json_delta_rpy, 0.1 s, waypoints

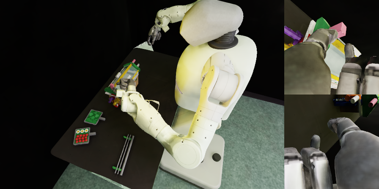R 452 -393 199, -15 77 -62, -51 48 71, 27, tips -32 -79 199, -28 -110 198, -15 -76 100, 4 -80 92, 22 -87 79. L 501 167 225, 98 -13 -17, -12 -99 8, 24, tips -33 88 194, -31 118 192, -12 79 98, 5 80 91, 24 86 80. Camera 148 690 863, 22 -61 -76, -94 -34 0

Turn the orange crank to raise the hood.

{"right": {"position": {"x": 0.8, "y": -0.2, "z": -0.4}, "rotation": {"roll": 0.0, "pitch": 0.2, "yaw": 0.2}, "grip": 0.30, "thumb": {"thumb_x": 0.3, "thumb_y": -0.9, "thumb_z": -0.4}, "index": {"index_x": 0.4, "index_y": 1.2, "index_z": -0.5}, "little": {"little_x": -0.1, "little_y": -0.1, "little_z": -0.1}}, "left": {"position": {"x": -2.8, "y": 0.6, "z": 1.4}, "rotation": {"roll": 0.6, "pitch": 0.1, "yaw": -0.5}, "grip": 0.27, "thumb": {"thumb_x": 0.4, "thumb_y": 0.7, "thumb_z": -0.4}, "index": {"index_x": 0.2, "index_y": -0.6, "index_z": -0.3}, "middle": {"middle_x": -0.1, "middle_y": 0.1, "middle_z": -0.1}, "ring": {"ring_x": -0.1, "ring_y": 0.1, "ring_z": -0.1}}}
